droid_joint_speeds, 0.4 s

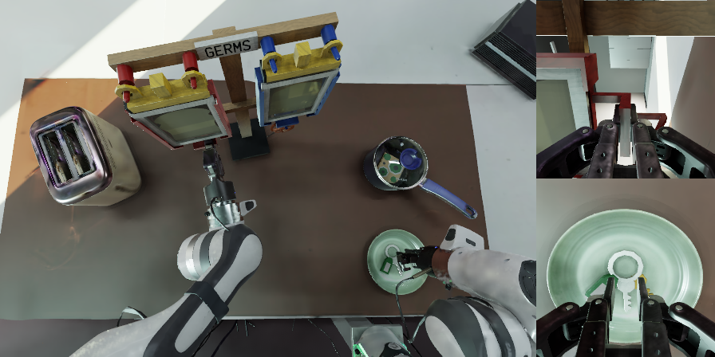R joints 7 -28 -11 -159 -7 130 -14, 347 -416 76, -4 0 -100, 30 -95 -2, 24. L joints -50 15 10 -125 123 115 -60, 653 146 196, 97 24 3, 3 0 -100, 12. Camera 470 4 763, 15 -2 -99, 0 -100 2

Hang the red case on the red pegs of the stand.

[0.00, 0.00, 0.00, 0.00, 0.00, 0.00, 0.00, 0.73, 0.00, 0.00, -0.01, 0.00, 0.00, 0.00, 0.00, 1.00]
